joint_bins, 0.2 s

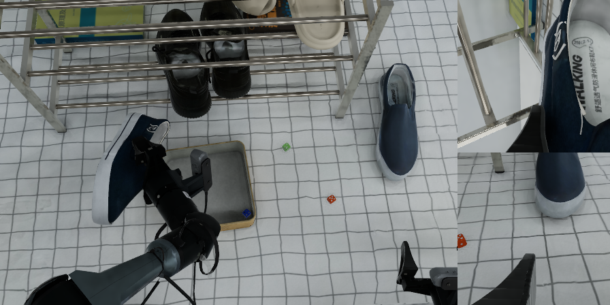R joints -1 1 1 -3 26 4, 168 -303 115, 92 0 -40, -1 -100 -1, 100. L joints -48 92 -42 80 67 -31, 334 235 158, 76 51 -39, -44 -3 -90, 72. Camera 12 74 1013, 36 0 -93, -1 -100 0

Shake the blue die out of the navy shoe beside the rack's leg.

128 128 128 128 128 128 255 145 133 118 115 127 92 134
